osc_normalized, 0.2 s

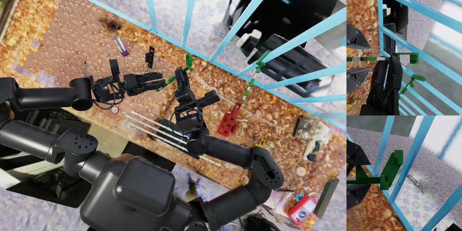R 469 92 242, 69 54 -49, -6 -63 -78, 34. L 395 153 239, 68 -69 -25, -49 -68 54, 34. Camera 295 32 996, -1 -1 -100, 52 -86 0

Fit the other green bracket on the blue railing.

[0.014, 0.002, 0.005, 0.010, -0.003, -0.007, 1.00, 0.001, -0.007, 0.000, -0.012, 0.003, 0.000, 0.34]
